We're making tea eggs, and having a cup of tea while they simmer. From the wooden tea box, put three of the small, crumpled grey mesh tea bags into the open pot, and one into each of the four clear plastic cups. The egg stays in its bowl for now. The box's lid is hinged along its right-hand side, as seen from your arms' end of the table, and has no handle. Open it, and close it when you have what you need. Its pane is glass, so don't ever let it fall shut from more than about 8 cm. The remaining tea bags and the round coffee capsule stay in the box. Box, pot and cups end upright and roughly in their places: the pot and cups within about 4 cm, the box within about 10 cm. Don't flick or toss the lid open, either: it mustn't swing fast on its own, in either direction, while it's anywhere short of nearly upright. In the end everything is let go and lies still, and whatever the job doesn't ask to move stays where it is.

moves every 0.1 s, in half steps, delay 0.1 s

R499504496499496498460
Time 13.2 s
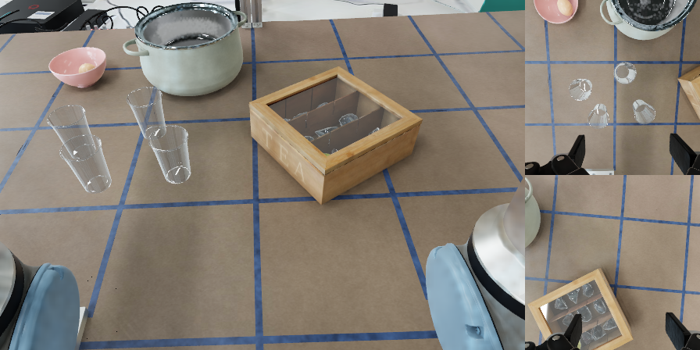C545 R553550430499599513599499514088 L433541399503600498600497505088

R497506492499494498460
R490524473496476491460
R486542453493460483490
R477564428487436472468
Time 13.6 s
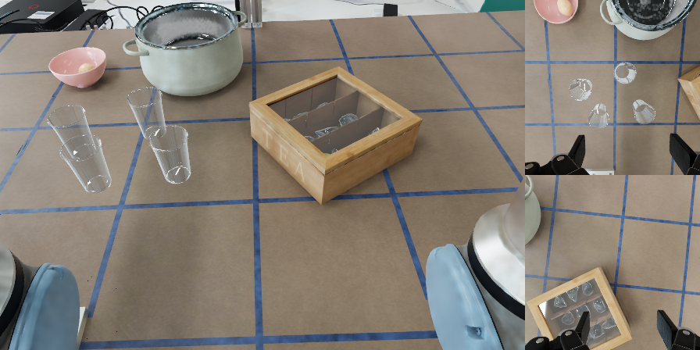C545 R553551429500599513598498517067 L433541399503600498600497505088

R471582408484416464482
R466596391482402458494
R462604382480394455494
R461608378479390454500
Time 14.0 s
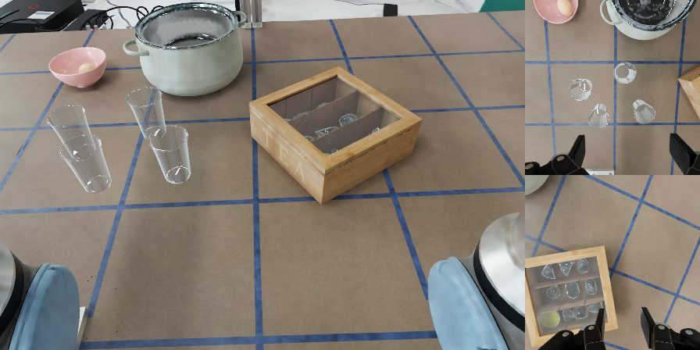C545 R549560419510599508587488547042 L433541399503600498600497505088

R462610375479388454500
R460612373479388454500
R460612373478386452500
R460612373478386452500
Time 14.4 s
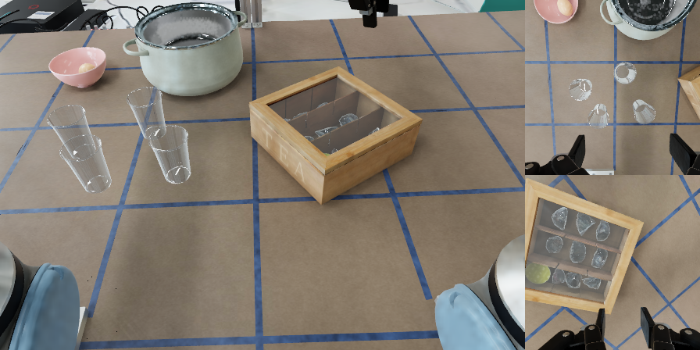C545 R545574404525596508553479582042 L433541399503600498600497505088

R462612375478386452500
R462610375478386452500
R460610376478386452500
R461608378479390454500
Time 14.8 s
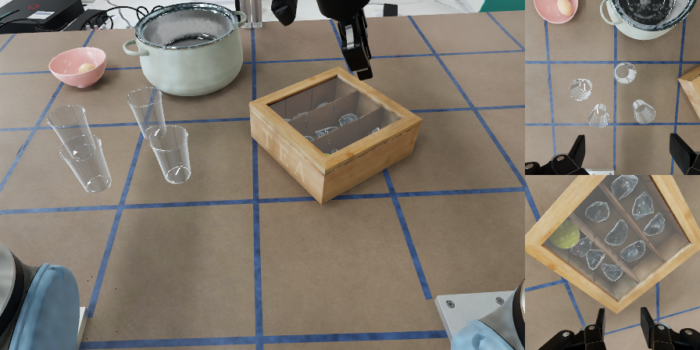C545 R540587389539591514505482598042 L433541399503600498600497505088

R462606382480392455500
R468590400482410461500
R475576417487424468500
R483550443491448477500
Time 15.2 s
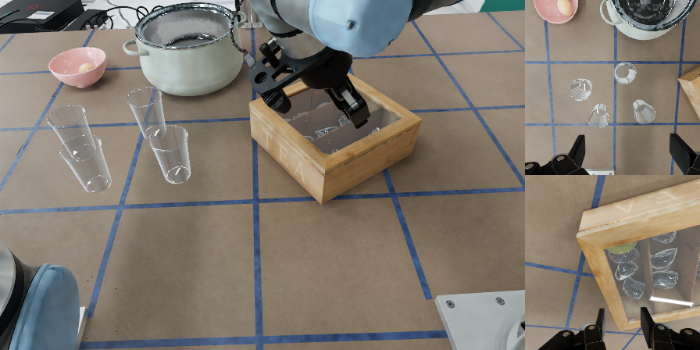C545 R535600375546585526461493592042 L433541399503600498600497505088

R489532464495468486500
R495518479497482492500
R497510490498490497500
R499506496
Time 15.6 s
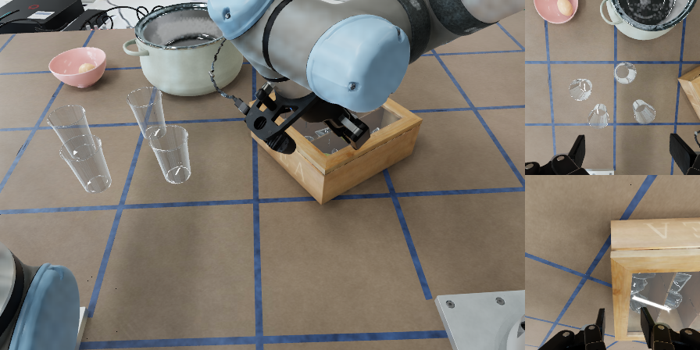C545 R533605370547582532445499584042 L433541399503600498600497505088

hold
hold
hold
hold
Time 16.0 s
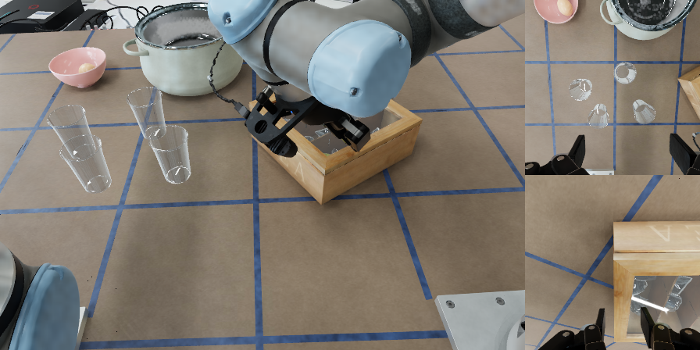C545 R533605370547582532444500583042 L433541399503600498600497505088

R500504500
R500506503500502500500
R500518503
R501528504
R500538503
R501544502
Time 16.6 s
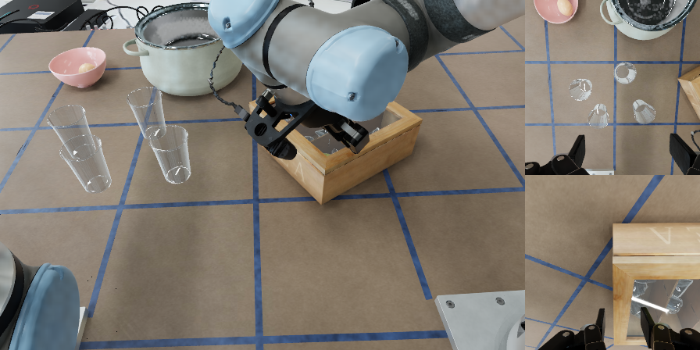C545 R533607370547582532444500583042 L433541399503600498600497505088

R501538502
R500530500
R500520500
R500512500
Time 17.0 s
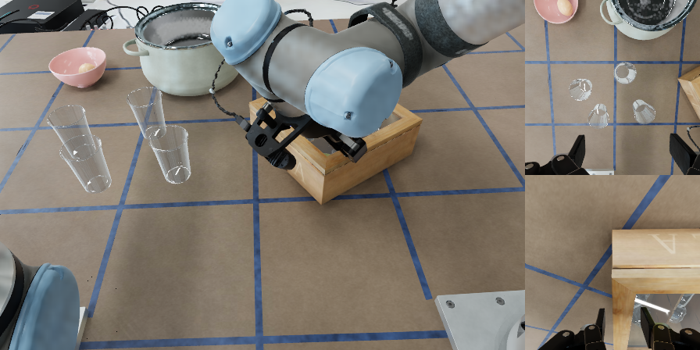C545 R533611370547582532444500583042 L433541399503600498600497505088

R500506500500502500460
R500504500500502500460
R500502500500502500460
hold
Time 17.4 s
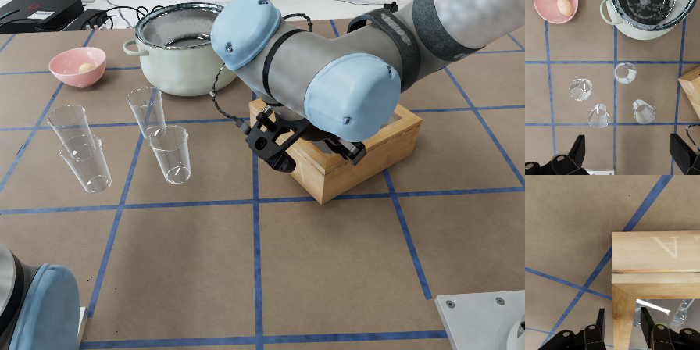C545 R533613370547582531444500583034 L433541399503600498600497505088

R500500500500500500472
R500500500500500500476
R500500500500500500476
R500496500498500501476
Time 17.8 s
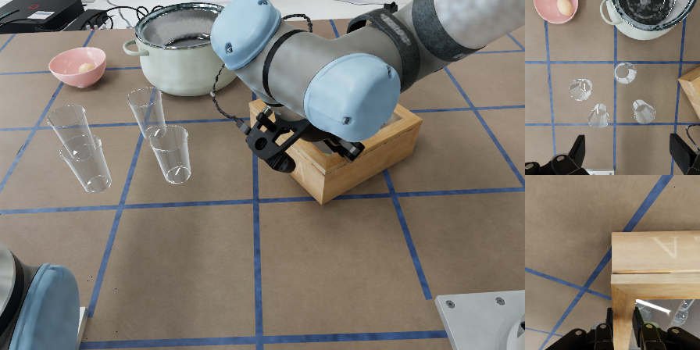C545 R533613370548582531445500583024 L433541399503600498600497505088

R500492500
R500474500492500513490
R500456500485502523490
R501430504477502536490 L506504498
R505410506469502549490 L513506498
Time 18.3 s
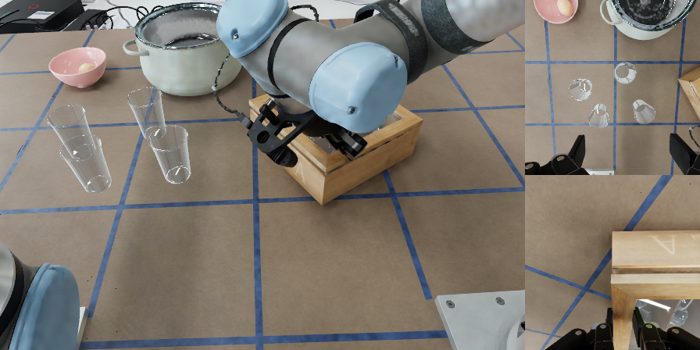C545 R533611370544585529445501583024 L433541399503600498600497505088

R514396512465500557490 L544524493500494500468
R523388518461500562490 L578538488500488500468
R532386524461500565490 L622562481501482502468
R541388530461500565490 L657580475501476502490
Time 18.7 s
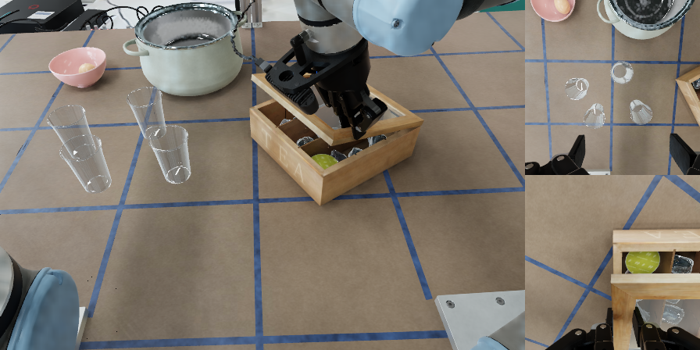C545 R535600371525596515445501584024 L437543398503600498600497507083

R550392535461500565490 L684594471501472502479
R556396541461500565490 L699602468501470502500
R564402545459500566490 L707606466500468503500
R569406549459502566490 L711608464500468503500
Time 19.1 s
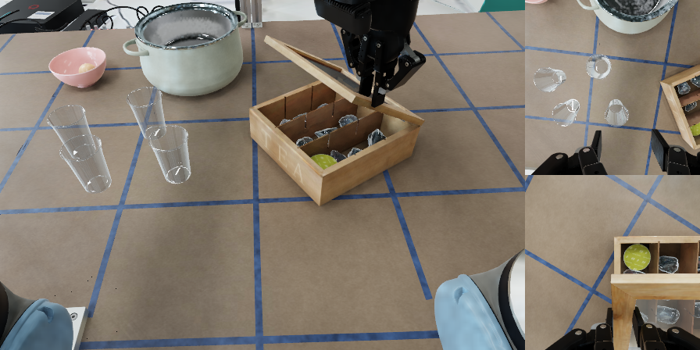C545 R541588375498600497445502583024 L457553395502600499598498518056

R577414553460502568490 L714610464500468503500
R583422556460502568490 L714610464501468502500
R588432560460502568490 L714612464501468502500
R590438563459502566490 L714612464501468502500
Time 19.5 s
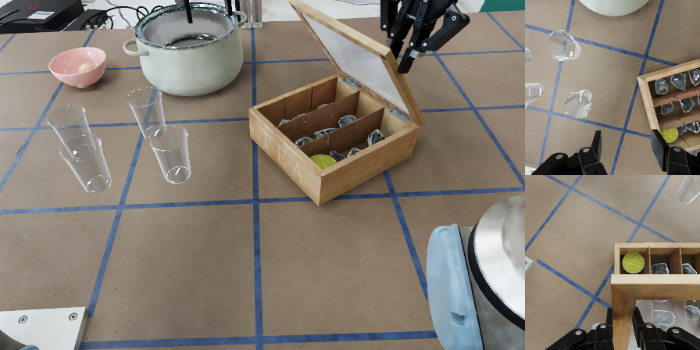C545 R549578380471594479444501583024 L483566392502600499595499531056

R594450565459502566490 L715610463501468502500
R598458567459502566490 L715608463501468502500
R601470568459502566490 L707604466501470502500
R604480568459502566490 L700602467501470502500
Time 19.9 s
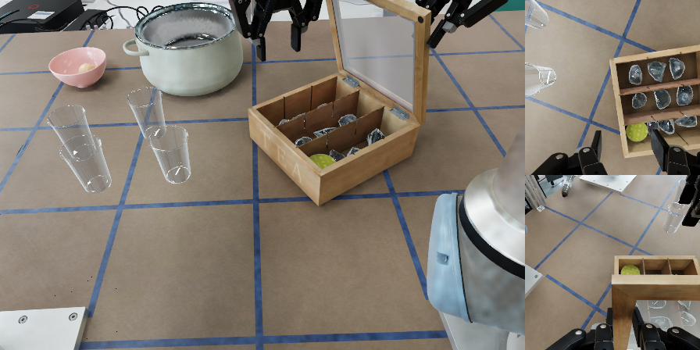C545 R560572388448577464444501583024 L508579387501600500590499543056

R604492568458502565490 L665584472501476502500
R604502568458502565490 L632568479501480502500
R594510563462502560490 L588546486501488502500
R585516557465502555490 L555528490500492500500
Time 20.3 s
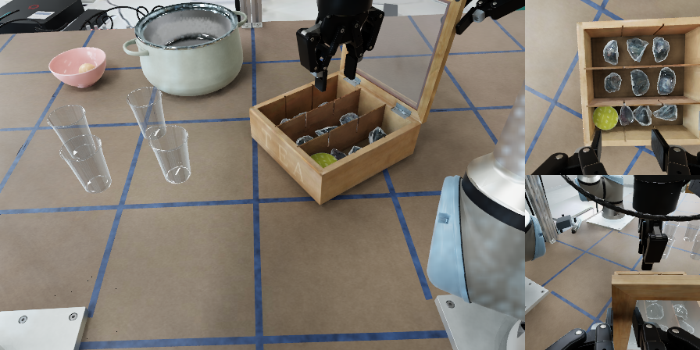C545 R572571396430553453444500583024 L529590384500600500585500553056

R562522542473502541490 L531514495
R540524528482502530490 L516506498
R523520515488502518490 L509502499
R511512509493500510490 L506502498
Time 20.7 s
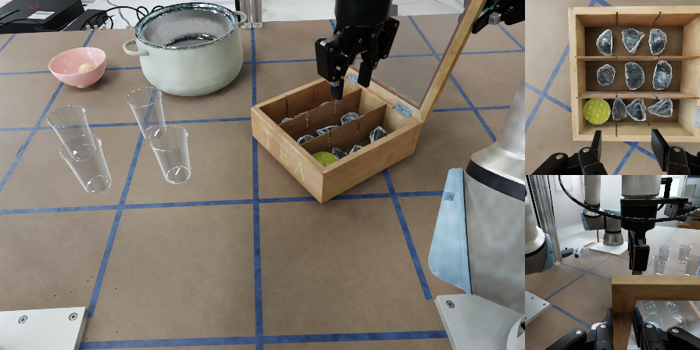C545 R581574401421533448445500583024 L533592383500600500584500555056

R505506504496500505490 L504502499
R502502503
hold
hold
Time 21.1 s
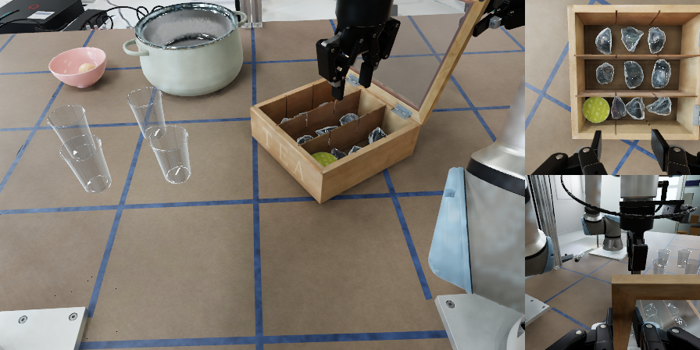C545 R582575402420529447445500583024 L534592383500600500583500555056

hold
hold
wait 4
L494502505500500503482
L490504510498500504482
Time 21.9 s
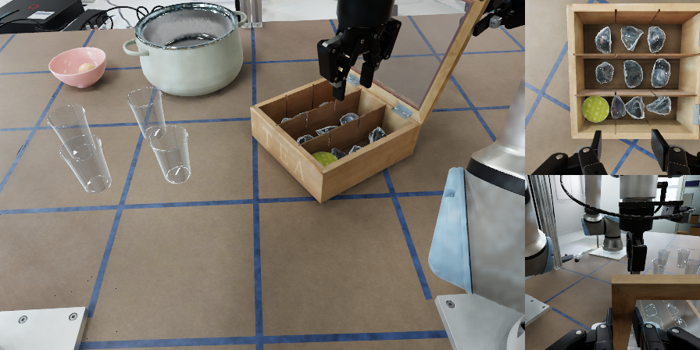C545 R582575402420529447445500583024 L534592383500600500583500555056

L466518535493502510482
L442532559487502517490
L412552593480502524493
L388568618476502532500
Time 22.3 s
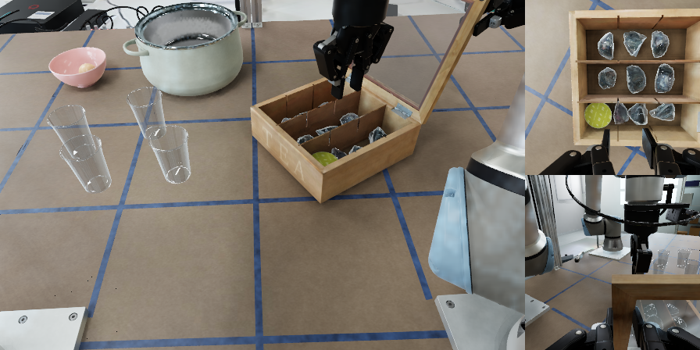C545 R582575402420529447445500583024 L531594387497600497584504555038

L382582620476502532500
L382590617476502532500
L406594588480502524500
L427596560486502518500
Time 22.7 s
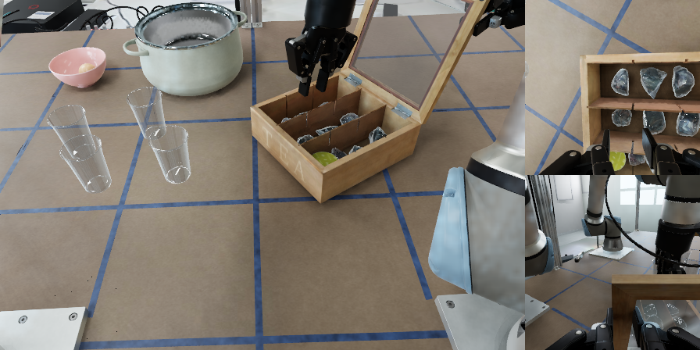C545 R582575402420529447445500583024 L518603400484598488583520553038

L453586534491502511500
L469576515495500506500
L483556507
L488540501
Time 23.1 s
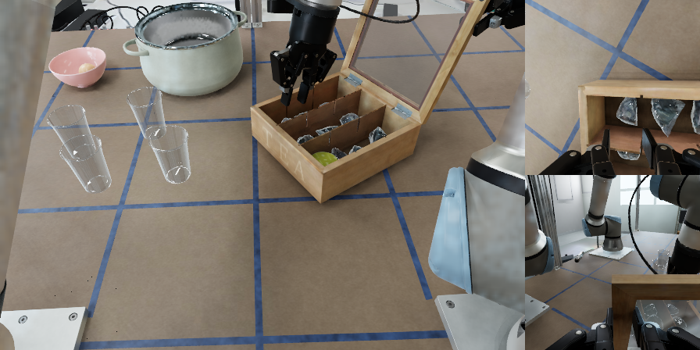C545 R582575402420529447445500583024 L512613406479596484582527551038

L493524500
L494514499
L494508499
L494504499
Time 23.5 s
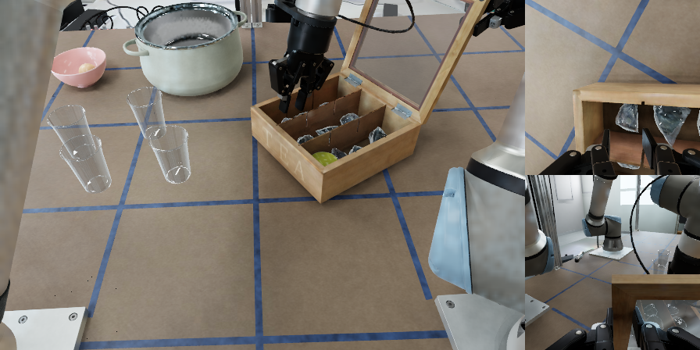C545 R582575402420529447445500583024 L511617406478596483581527551038

L494502499
L496502501
hold
hold
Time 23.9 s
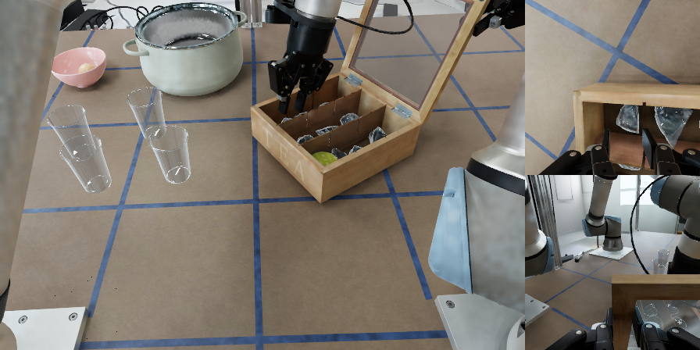C545 R582575402420529447445500583024 L511617406478596483581527551038

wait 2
L499504498
L499508498
L496526495
L495542494
L493560493
L493572493
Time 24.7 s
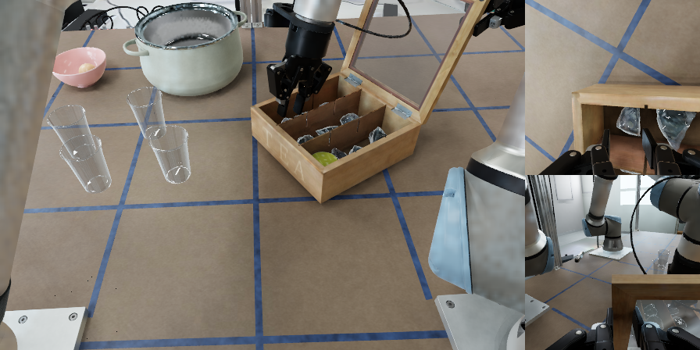C545 R582575402420529447445500583024 L510620406478596483581527551038

L493566493
L494558495
L496540495
L498526497
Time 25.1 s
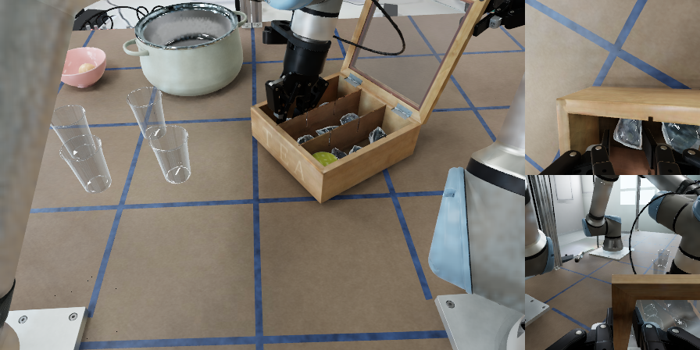C545 R582575402420529447445500583024 L509627405478596483581527551038

L499514498501500502462
L500508500501500502462
L500504500501500502462
hold
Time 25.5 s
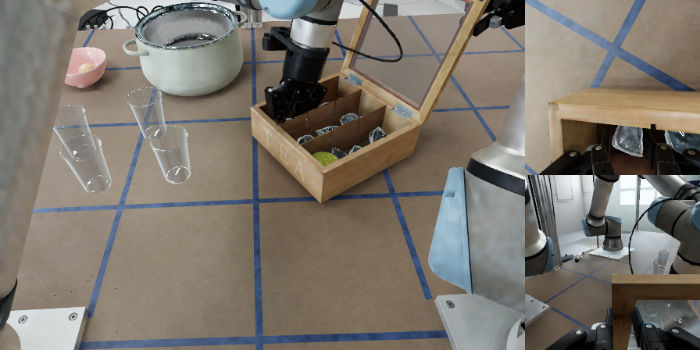C545 R582575402420529447445500583024 L509630405478596483581528551033

L503482500500500500473
L506464501500500500474
L510414507500500500474
L517368513
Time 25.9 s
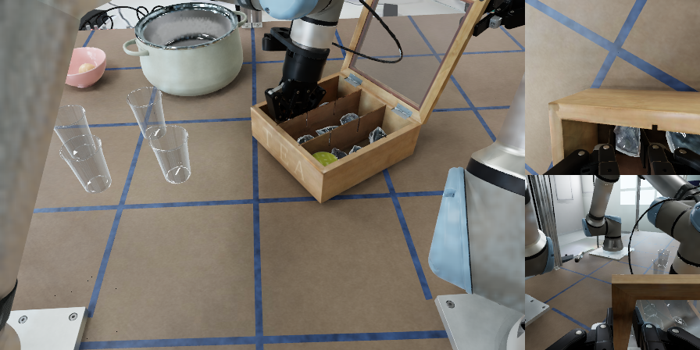C545 R582575402420529447445500583024 L509629405477596483581528551026

L514350512
L507346510503500498490
L468380493504500495490
L433414479505500494490
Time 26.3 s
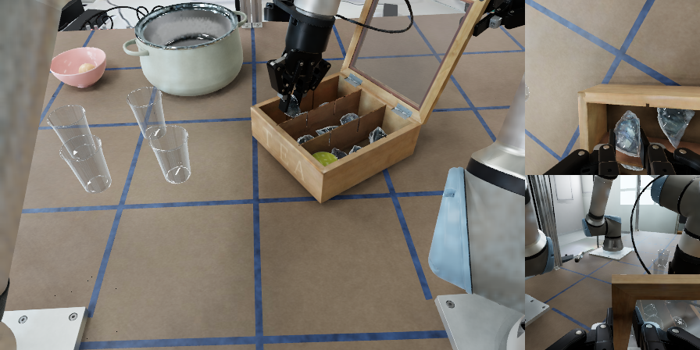C545 R582575402420529447445500583024 L510614406477596483581528551026

L380446460507500490490
L340468443508500487490
L310480432509500486490
L293486425511500485490
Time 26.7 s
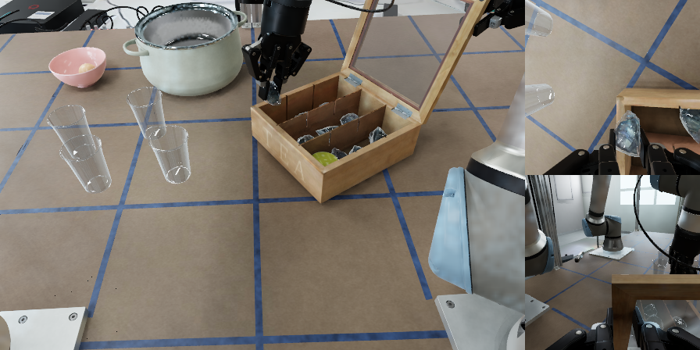C545 R582575402420529447445500583024 L498606402481597486582524552026

L285490421513500483490
L279492420513500483490
L278492418513500483490
L277492417513500483490
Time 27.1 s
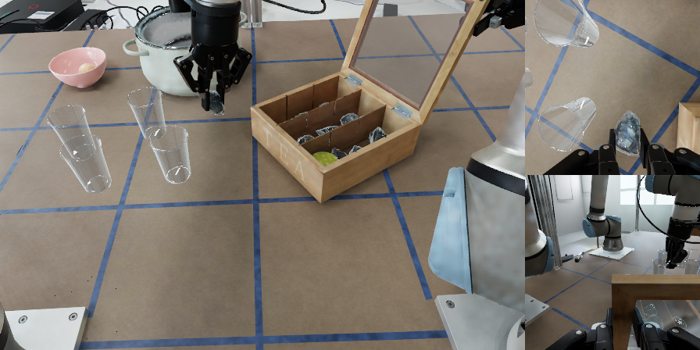C545 R582575402420529447445500583024 L472605393487599490583516553026

L277492417513500483490
L278494418513500483490
L289494420511500485490
L300494425512500486490
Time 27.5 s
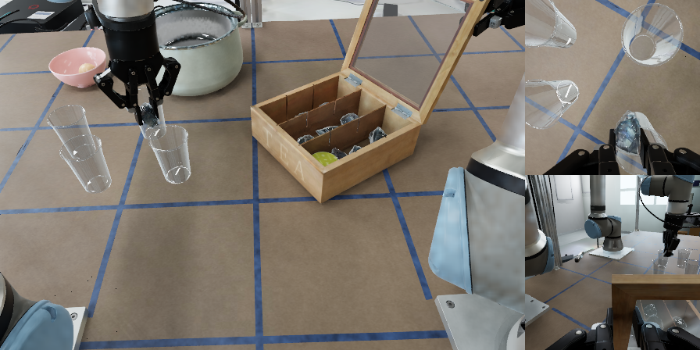C545 R582575402420529447445500583024 L444605384494600495584508554026

L341496440509500489490
L377496453509500491490
L421496468505500494490
L454496481
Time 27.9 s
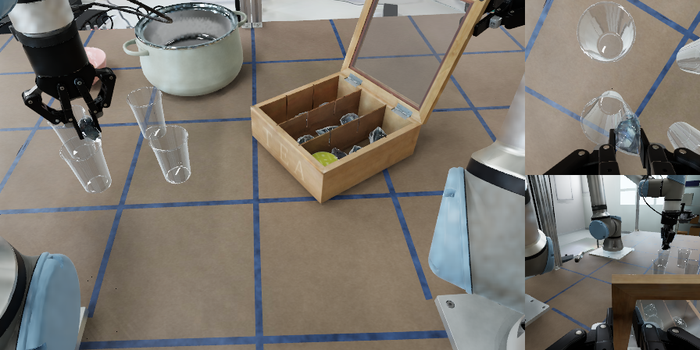C545 R582575402420529447445500583024 L424604376499600499584502554026

L476496490
L489496495
L496496498
hold
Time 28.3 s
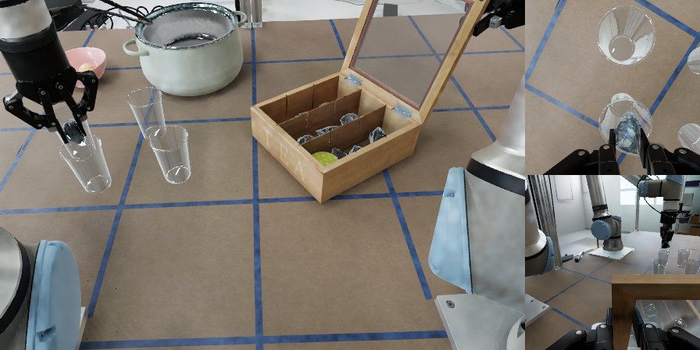C545 R582575402420529447445500583024 L419604374500600500584500554026

hold
hold
hold
hold
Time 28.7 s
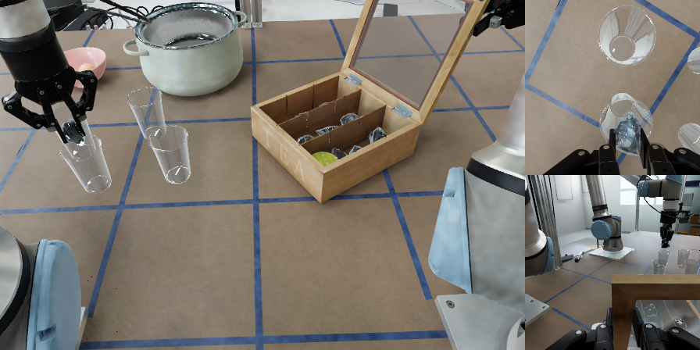C545 R582575402420529447445500583024 L419604374500600500584500554026

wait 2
L501506504
L502512506
L502526506
L504540505
L503540500
L503534500
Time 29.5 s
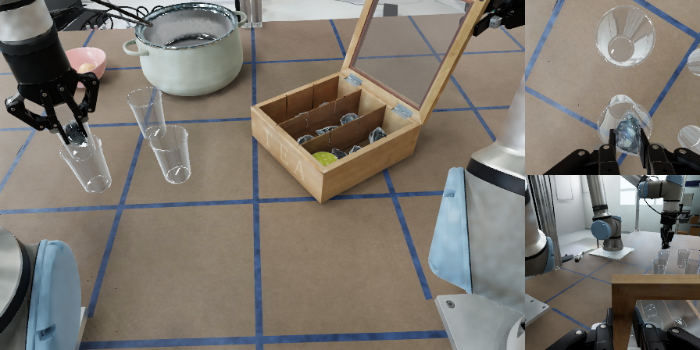C545 R582575402420529447445500583024 L419606375500600500584500554026

L502524499500500500518
L502516499500500500518
L502510499500500500518
L502508499500500500518
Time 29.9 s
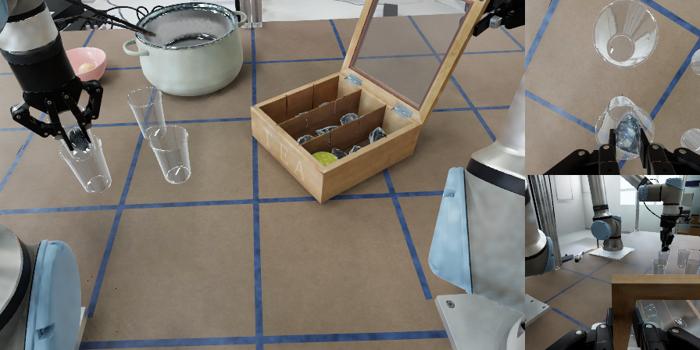C545 R582575402420529447445500583024 L420609375500600500584500554026

L502500499500500500517
L502494499
L507476500
L513460501
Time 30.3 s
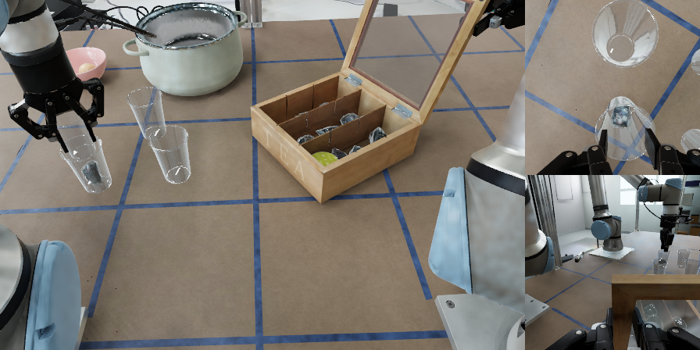C545 R582575402420529447445500583024 L420609375500600500584500554044

L549460509498500504500
L583468516495500506500
L634480525493500510500
L671492532491500511500
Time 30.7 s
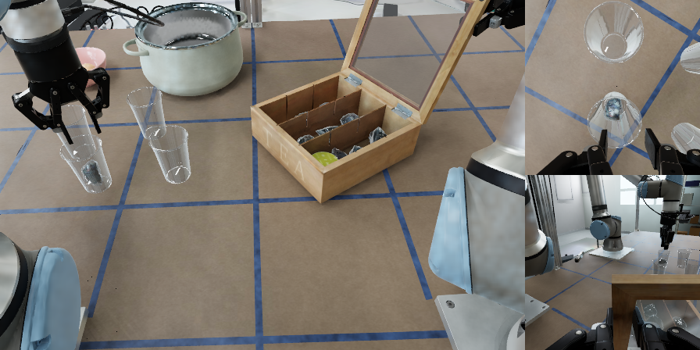C545 R582575402420529447445500583024 L425605376499600500584501554044

L702500537491500514500
L720502539491500514500
L730506539489500515500
L736506540489500515500
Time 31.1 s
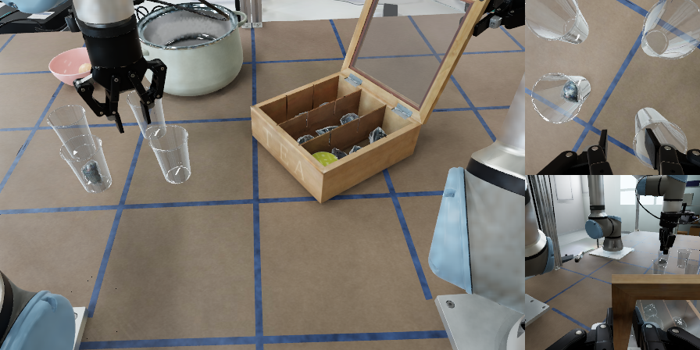C545 R582575402420529447445500583024 L447604381494600496584507554044

L737506541489500515500
L738508540489500515500
L738508540489500515500
L738508540489500515500
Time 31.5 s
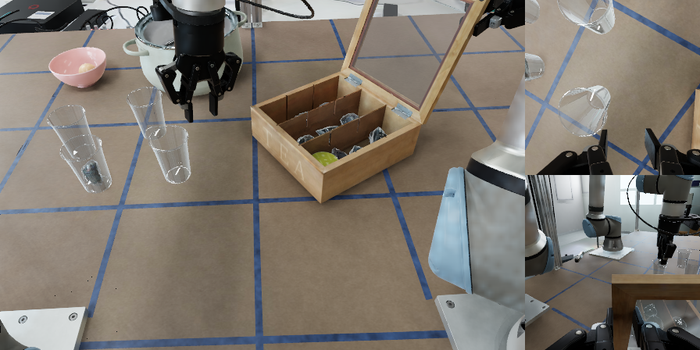C545 R582575402420529447445500583024 L475604386488599491583515553044

L732516538489500515500
L726524537489500515500
L693544529491500514500
L660560520494500512500
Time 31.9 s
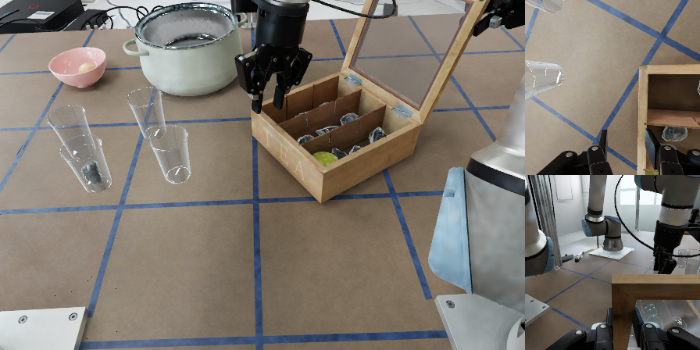C545 R582575402420529447445500583024 L503605391483597486582522553044

L609568510494500509500
L567572504497500507500
L534558500
L516544498
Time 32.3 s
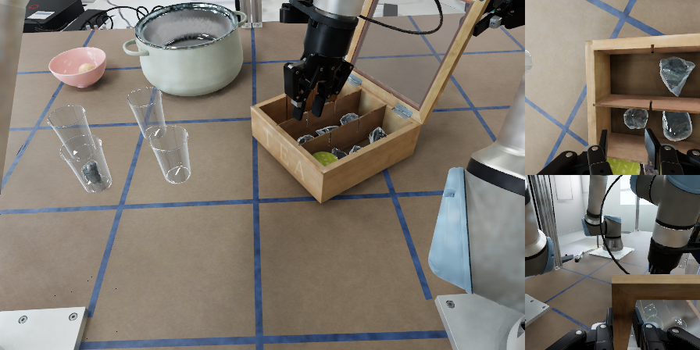C545 R582575402420529447445500583024 L518612393479596484581527552044

L507528500
L503518500
L502512499
L500508500
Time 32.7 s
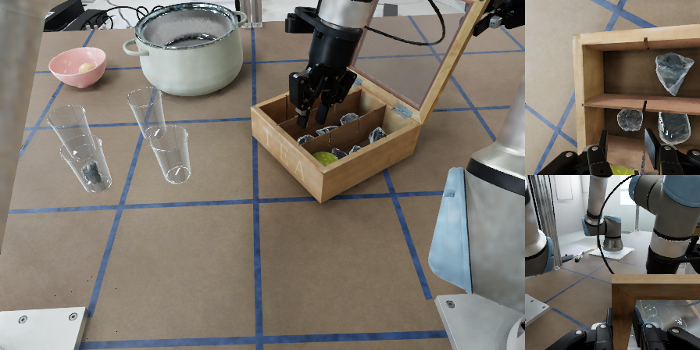C545 R582575402420529447445500583024 L519616393478596484581527552044

L500506500
L499504498
hold
hold
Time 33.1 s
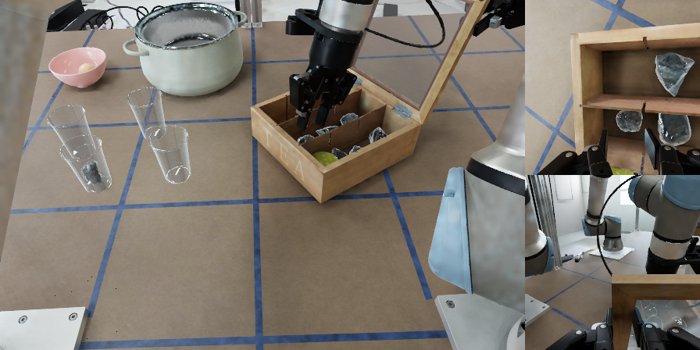C545 R582575402420529447445500583024 L519617393478596484581527552044

hold
L500504500
L500508500
L497526500
L495542496
L494560495
L491572494
L491566494
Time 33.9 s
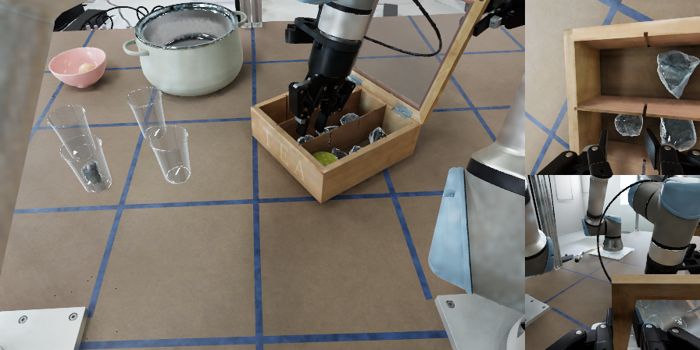C545 R582575402420529447445500583024 L519621392478596484581527552044

L492556496
L493538497
L496524498
L497514500500502500460
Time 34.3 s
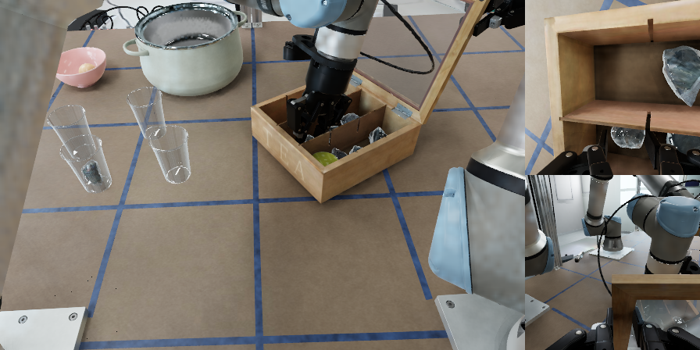C545 R582575402420529447445500583024 L518628392478596484581527552044

L498508501500502500460
L498504501500500500460
hold
L502482503500500500468
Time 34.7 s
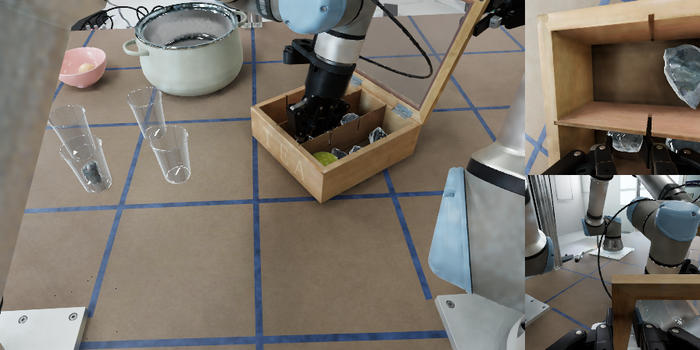C545 R582575402420529447445500583024 L518630392478596484581527552030

L504462505500500500473
L509414509500500500473
L515368514500500500473
L511350515
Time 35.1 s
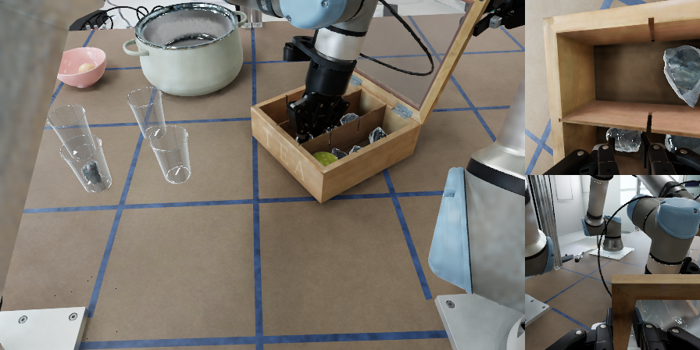C545 R582575402420529447445500583024 L518627392477596484581528551027

L504348512500500497490
L466380500504500495490
L429414490506500491490
L378444477509500486490
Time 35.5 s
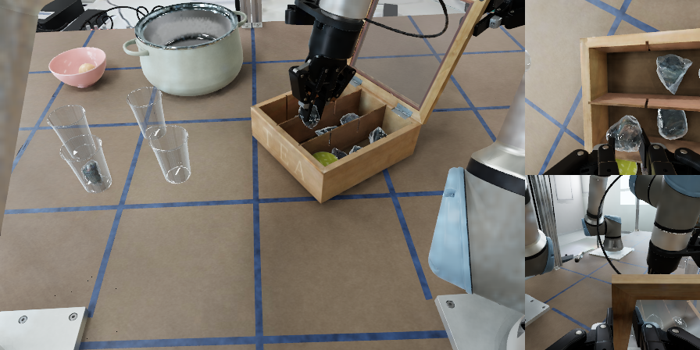C545 R582575402420529447445500583024 L518611393478596484581527551027

L335466466513500481490
L305478458515500479490
L286484452516500478490
L275488448518500477490
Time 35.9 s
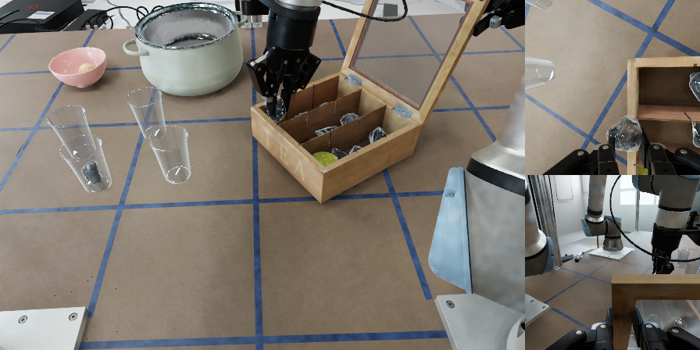C545 R582575402420529447445500583024 L500606390484598488583520553027

L271490446518500477490
L285492448516500478490
L300492452515500479490
L346494461513500483490
